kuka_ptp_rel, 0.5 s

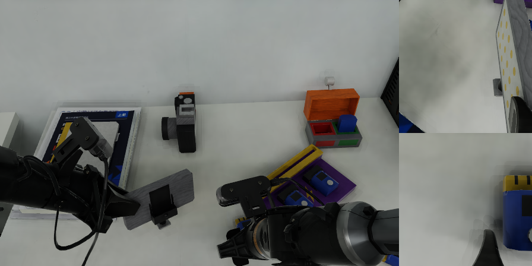R joints 54 107 -51 -43 24 76, 265 -41 18, 40 10 -91, 26 -97 1, 52. L joints 0 82 -43 -55 53 86, 275 158 134, 22 -64 -73, -80 -55 24, 14. Camera 6 29 581, 67 3 -74, 0 -100 -4

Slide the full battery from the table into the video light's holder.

R: PTP_REL {A1 -0.01, A2 0.09, A3 0.10, A4 -0.32, A5 -0.14, A6 0.33}
R: GRIP(52.8)
L: GRIP(0.0)
